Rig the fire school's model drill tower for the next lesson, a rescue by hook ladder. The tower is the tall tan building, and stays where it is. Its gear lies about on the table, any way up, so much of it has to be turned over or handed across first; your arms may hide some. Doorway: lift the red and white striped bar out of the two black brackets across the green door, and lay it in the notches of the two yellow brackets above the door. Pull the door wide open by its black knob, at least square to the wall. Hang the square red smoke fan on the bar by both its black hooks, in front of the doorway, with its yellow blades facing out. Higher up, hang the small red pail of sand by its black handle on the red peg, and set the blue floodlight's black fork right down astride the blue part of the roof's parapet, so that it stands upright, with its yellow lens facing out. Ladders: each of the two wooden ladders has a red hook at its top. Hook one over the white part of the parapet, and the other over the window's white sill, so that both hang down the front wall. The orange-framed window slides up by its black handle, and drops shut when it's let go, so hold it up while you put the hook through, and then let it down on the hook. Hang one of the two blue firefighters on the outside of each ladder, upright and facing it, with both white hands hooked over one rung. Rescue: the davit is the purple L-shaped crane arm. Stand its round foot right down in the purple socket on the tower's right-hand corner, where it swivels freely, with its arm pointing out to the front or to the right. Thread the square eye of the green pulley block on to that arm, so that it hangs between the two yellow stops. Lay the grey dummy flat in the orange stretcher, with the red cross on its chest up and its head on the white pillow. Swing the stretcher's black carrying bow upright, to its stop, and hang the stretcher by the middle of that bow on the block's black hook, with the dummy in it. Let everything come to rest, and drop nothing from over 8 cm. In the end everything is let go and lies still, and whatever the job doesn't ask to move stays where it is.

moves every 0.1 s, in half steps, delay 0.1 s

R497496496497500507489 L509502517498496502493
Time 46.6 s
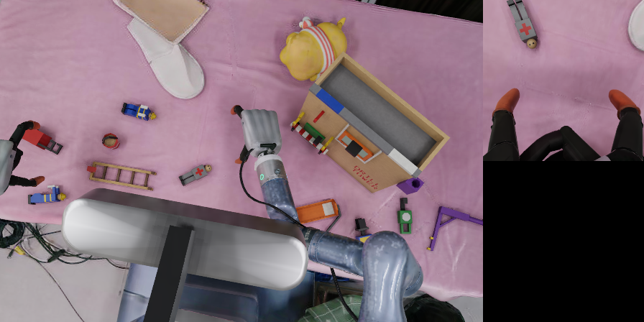C579 R496757311469595505490491599104e558678240 L392731296539584538502458591099e362658223

R493494493492500512489 L518502533499492506493
R495488485489502516489 L543512537495494507489
R498482476488502521494 L557528532489494508492
R501486482491502516500 L547522522491494504500
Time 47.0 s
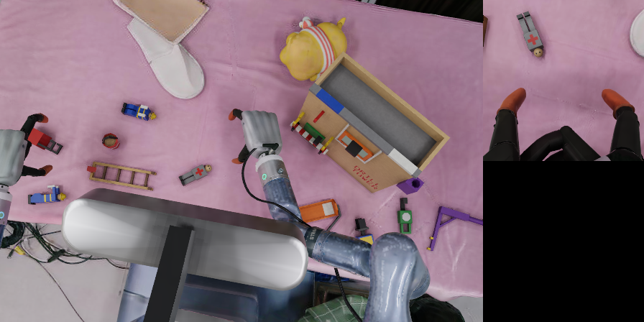C579 R495755308460592500491496600090e561677239 L397734302531587537500461592088e363660227

R503478473487502519493 L546526508489496504493
R503468459479504528493 L551536501486500511493
R514464453475506531491 L560540497485502509500
R518464454475506529494 L554540496485500509500
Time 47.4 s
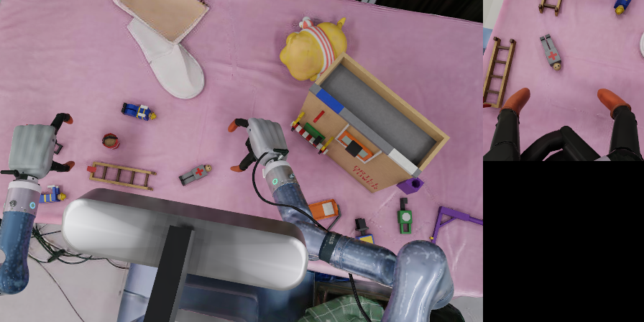C579 R495750301445583490493507600080e568673235 L407740303524592530502469595080e366665233

R522466453475508527492 L549538491485502509492
R522464455472510525494 L544534486485504509492
R527466456472512524491 L539534483488504510500
R529466460472512524494 L538534483488504510500
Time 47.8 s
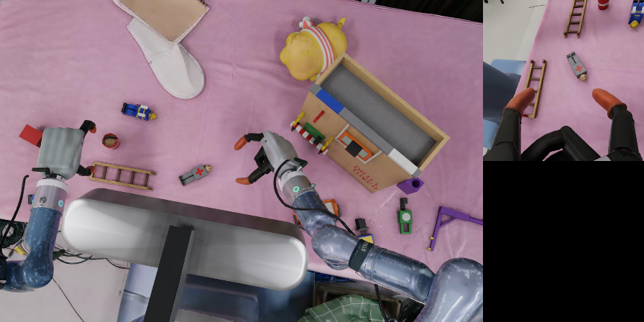C579 R498744291429567480497526597067e578665229 L416748301516597519506479598073e371670239

R534470461471512522500 L531532482487504508500
R534470465471514522500 L525528483489504506500
R537474467471516520500 L523528482491504508492
R539476468469516518500 L523530480491506508492
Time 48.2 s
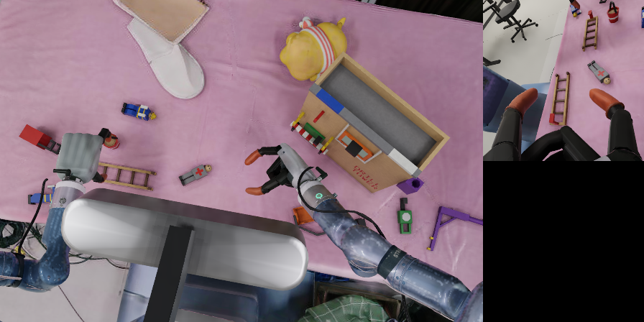C579 R504737284417549475500545589062e583655224 L421755298510599511510488599071e375674243

R540478472468516516500 L521530482491504508500
R540478476470518516500 L516528485491504508500
R541480480472520513500 L512526486493504505500
R541482482470520512500 L506526487495504505500
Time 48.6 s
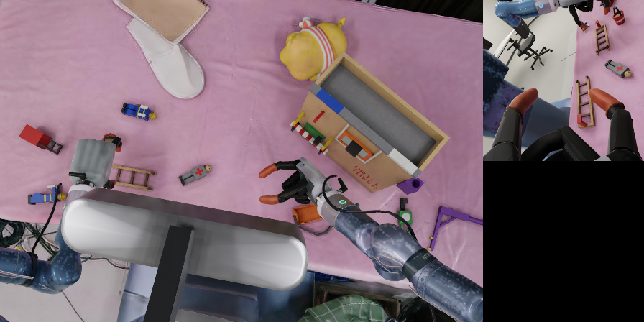C579 R512733278408532477503565576062e584643220 L425760294505600505514494599065e378677246

R542484486470520512500 L508528486493504505500
R543484490472520511500 L508528488493504507500
R541488490473520509500 L508524490497504505500
R535490493475518507500 L505520493496502503500
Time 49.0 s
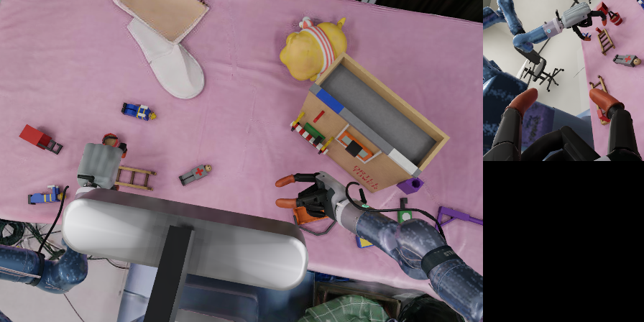C579 R520730274403519486507581559062e579632221 L426766292501600501516499599065e381680247

R524494496482512503500 L503514495
R518494499486510503500 L502512498
R518496499487512505500 L502512498
R518498499488510502500 L502512498
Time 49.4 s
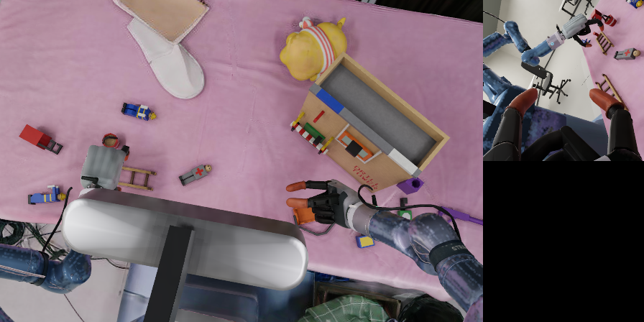C579 R525729273401514494509588546062e574627223 L427768291500600500517500599065e382681247

R514498499490508502500 L502510498
R508498501494504501500 L500506500
R508500499494504501500 L500508498
R510502498490506502500 L502510498
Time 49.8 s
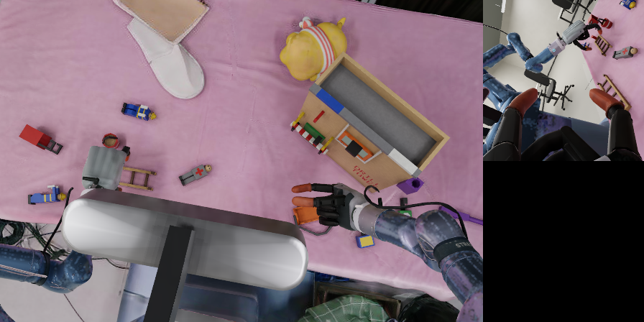C579 R527729273401512499510591539062e572626224 L427770291500600500517500599065e382682247

R510502498490508502500 L502512498
R506502499492506501500 L502510500
L500506498
L502504498
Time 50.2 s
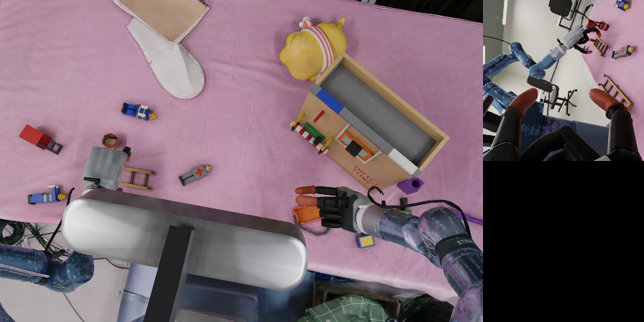C579 R529729273401511503511594533062e571626224 L427772291500600500517500599065e383684246

hold
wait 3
L502506500
L502512500
L502512498
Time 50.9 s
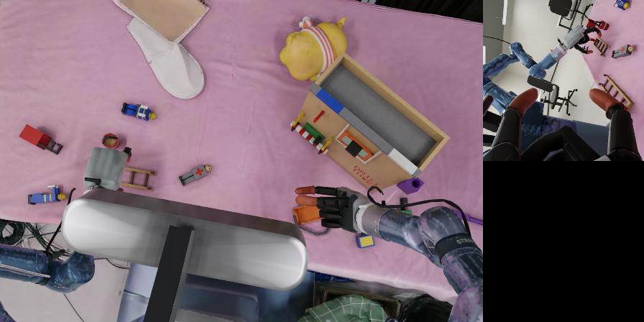C579 R529729273401511503511594533062e570626225 L427773291500600500517500599065e383684246

L500512498
L500514500
L502514500
L502512498
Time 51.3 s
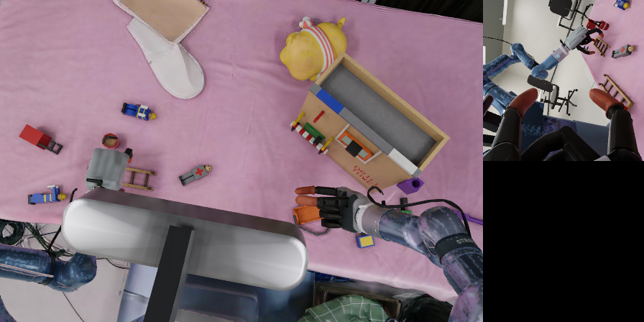C579 R529729273401511503511594533062e570626225 L427775291500600500517500599065e384686246

L500512498
L500512500
L500514500
L500514500
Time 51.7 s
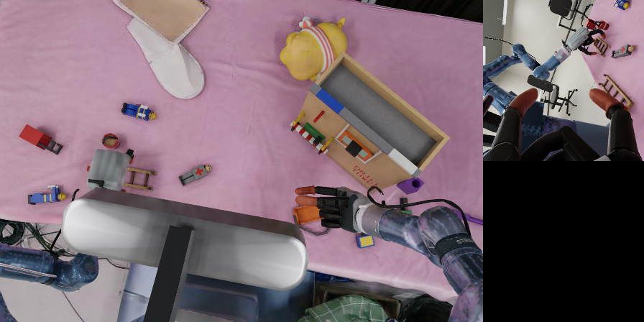C579 R529729273401511503511594533062e570626225 L427778291500600500517500599065e385688245

L500510498
L502504498500500500460
L502502500500500500460
L500500500500500500460
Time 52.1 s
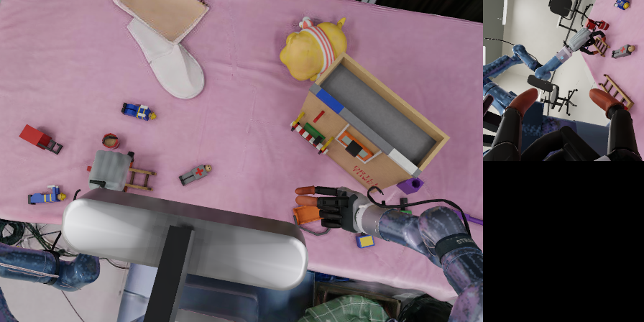C579 R529729273401511503511594533062e570626225 L427779291500600500517500599045e385689245

L498500500500500500460
L498500500500500500460
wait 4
R486502499 L500482500
R469504500 L500462500
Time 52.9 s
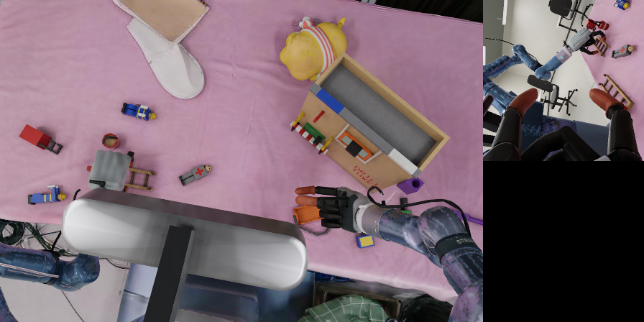C579 R529729273401511503511594533062e570626225 L427779291500600500517500599045e384688245

R463504499 L499440504498496490490
R467504498 L497428507495492483490
R469504500 L497426507489488476490
R469502500 L503426506486486470490
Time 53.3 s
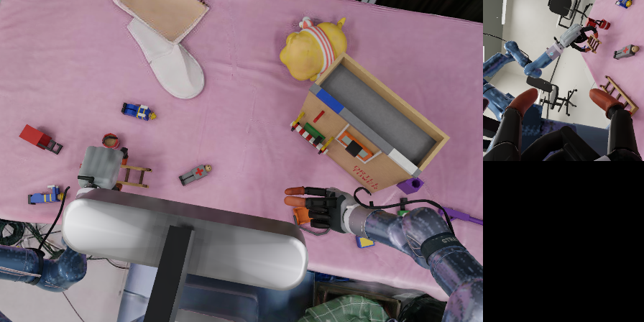C579 R523730273401511503511594533062e569626226 L427767291509600496513503599045e380678246

R482502499 L501454504493490483490
R484502499 L507458503491490483490
R480502502 L514448499485486472490
R474500501 L517436505484484470490
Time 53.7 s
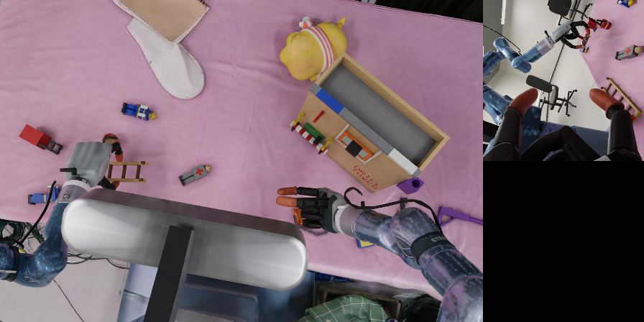C579 R519731273401511503511594533062e568626227 L428757291526596489505510599045e375665246

R476502500 L522442500482484471490
R478502500 L531446500482484471490
R478502500 L533450500482484471490
R486500499 L538454499480484471490
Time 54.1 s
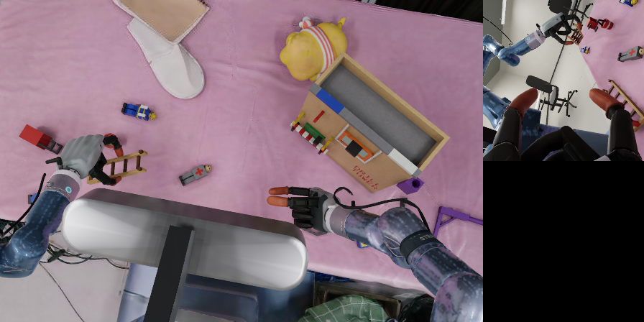C579 R515731273401511503511594533062e566626228 L432745291548586483495522597045e373651244

R494500499 L540456497481484473490
L546460496479484473490
L548464495477484474490
L553466498477482476490
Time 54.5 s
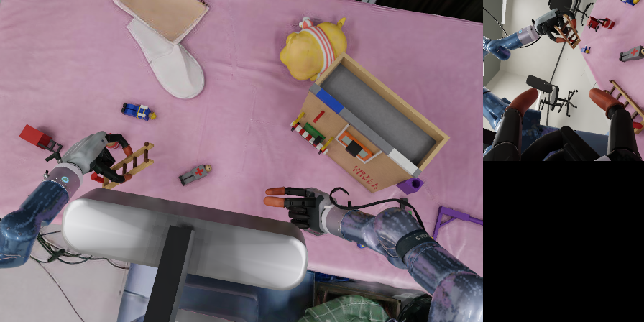C579 R513732273401511503511594533062e566626229 L440737290566571478489539592045e375641245

L555468498477482476490
L560472495477484476490
L562476495475482476490
L568480494475482476490
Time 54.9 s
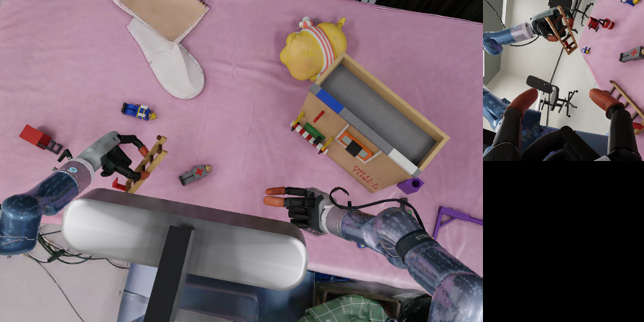C579 R513732273401511503511594533062e566626229 L451732290581555477485556582045e380635248

L568482494474482478490
L571488489472482481490
L575490488472482481490
L545496492483490487490
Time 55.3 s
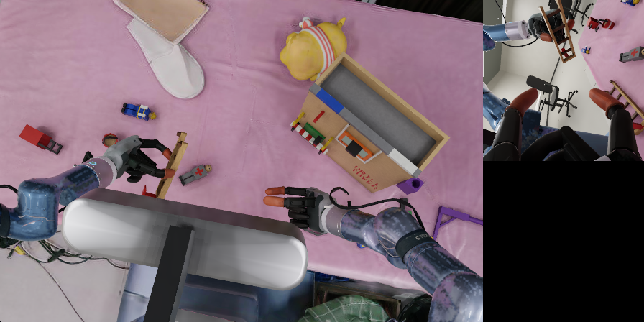C579 R513731273401511503511594533062e566626229 L464728289591537480485573567045e387633253

L546496494484490489490
L560498493477486486490
L551498491482492489490
L551500491482490491490
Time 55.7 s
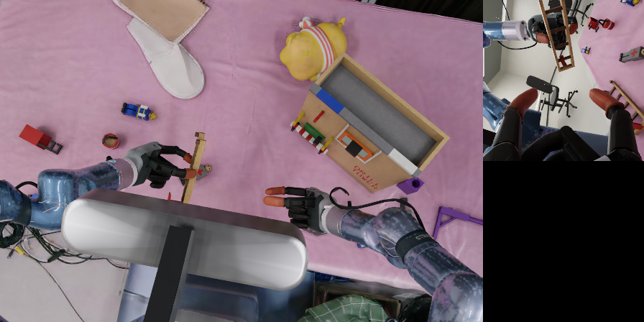C579 R513732273401511503511594533062e566626229 L475728287595526484487582555045e393634258

L563502490475486488490
L555500488482490489490
L549502491482490491490
L553506490482490491490
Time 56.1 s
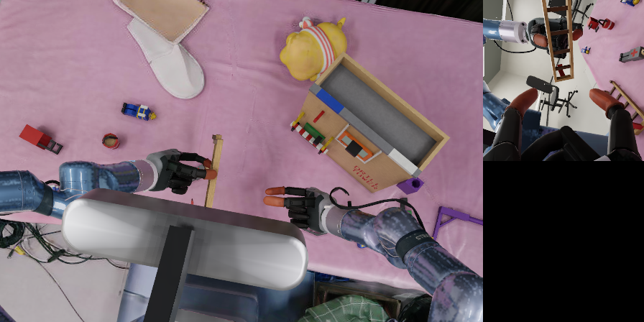C579 R513732273401511503511594533062e566626229 L485728286598518489488590542045e398638262

L553504490482490489490
L531502492489496494490
L526502495489496496490
L527504493489496496490
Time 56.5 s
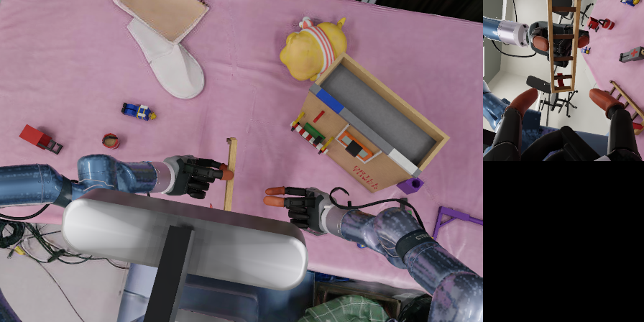C579 R513732273401511503511594533062e566626229 L493729285599512494491594532045e402642265

L527504493489494496490
L521502494491496498490
L519500494493498497490
L515500495
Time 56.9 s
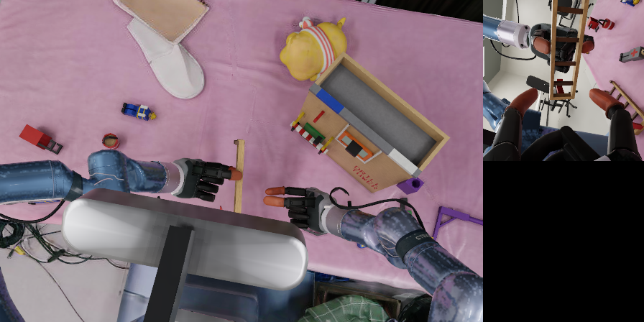C579 R513732273401511503511594533062e566626229 L497730284600509497492596525045e404645266

L513502495495498497490
L514502497493496497490
L513502495491496498490
L511502496491498498490
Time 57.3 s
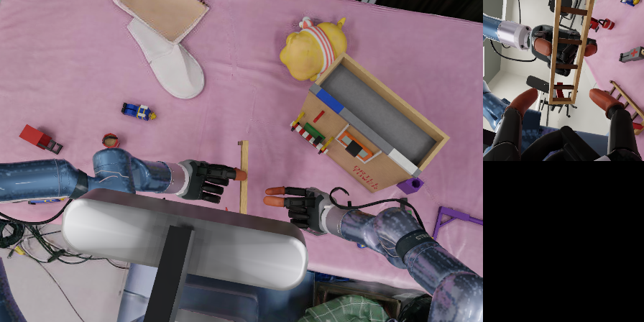C579 R513732273401511503511594533062e566626229 L499731284600507499493597522045e405646267

L508500497
L504500497
L504500497
L504500497
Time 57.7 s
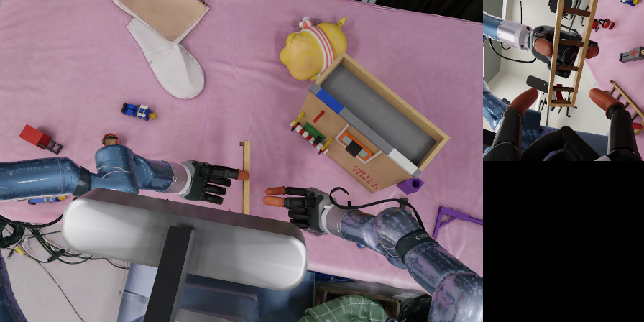C579 R513732273401511503511594533062e566626229 L500731284600506499494598518045e406648267

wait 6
R496500499
R490500500
R486500499
R489500498
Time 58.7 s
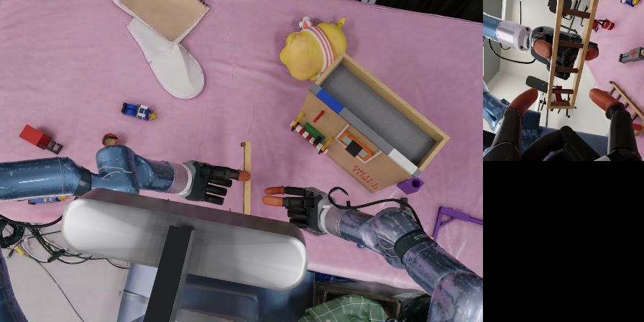C579 R512732273401511503511594533062e565626229 L501731284600506499494598518045e406648267

R489502498
R487502498
R486500499
R490500500
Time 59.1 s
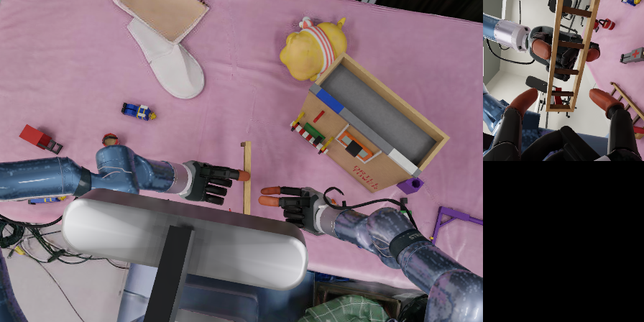C579 R511732273401511503511594533062e565627230 L501731284600506499494598518045e406648267

R490500500
R489502498
R486502499502500500500
R489500498
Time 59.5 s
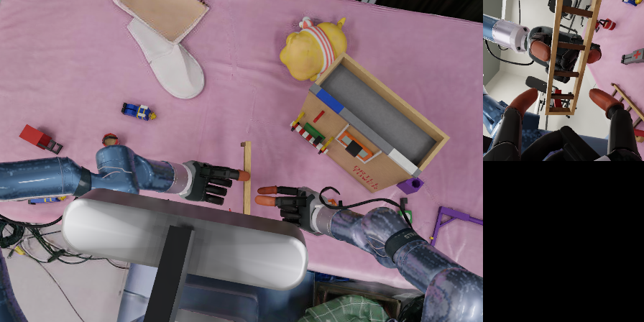C579 R509732274401511503511594533062e564627230 L501731284600506499494598518045e406648267

R491500498
R491502498
R487502498
R489500498
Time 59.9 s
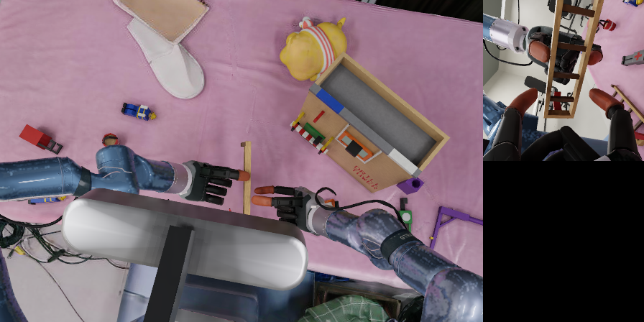C579 R507732274401511503512593534062e564627231 L501731284600506499494598518045e406648267

R489500498
R487500498
R486500499
R489500498
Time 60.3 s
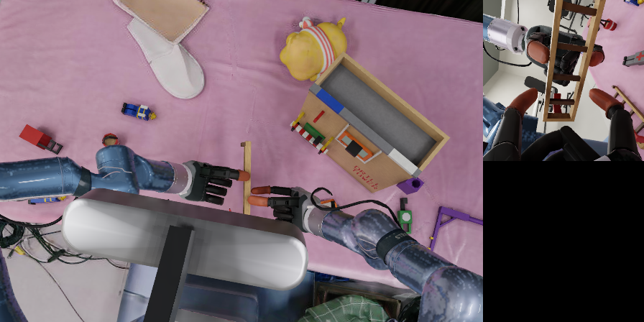C579 R505733274401511503512593534062e563628231 L501731284600506499494598518045e406648267

R489500498
R487502498
R487500498
R491500498498500500460
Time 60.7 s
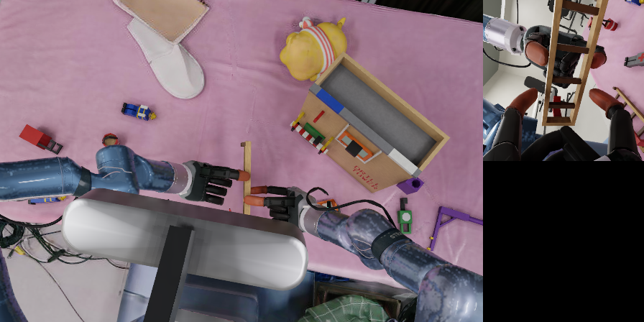C579 R503733274401511503512593534062e563628232 L501731284600506499494598518045e406648267

R496500499500500500460
R498500498500500500460
R500500498500500500460
R500500498500498500460
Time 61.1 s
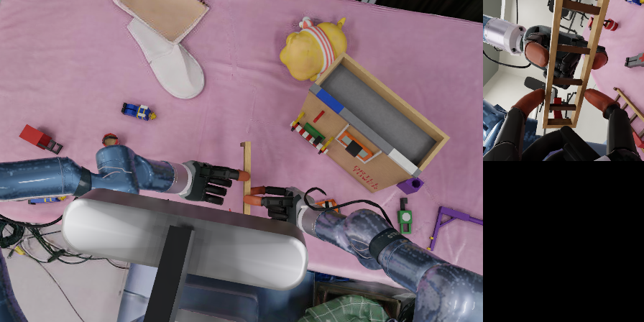C579 R503733274401511504512593534047e562628232 L500731284600507499494598518045e406648267

hold
hold
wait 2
L500498500500500500523
L500498500500500500523
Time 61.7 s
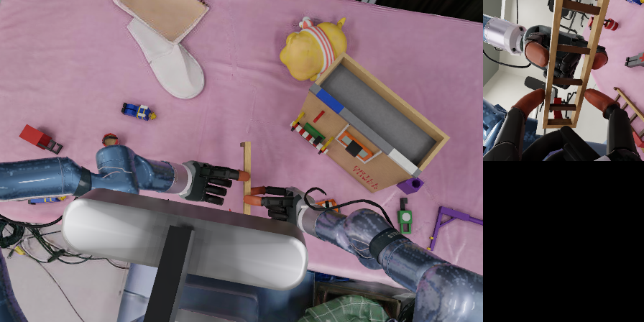C579 R503733274401511503511593534047e562628232 L500731284600506499494598518045e406648267

L500498500500500500519
L498500500500500500506
hold
hold
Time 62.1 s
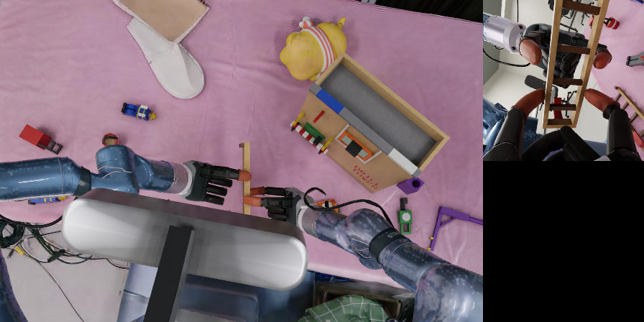C579 R503733273401511502511593534047e562628232 L501731284600506499494598518057e405648267

hold
L480500500
L462498501
L450492507506500499500
L451486509509504496500
L466472514519510490500
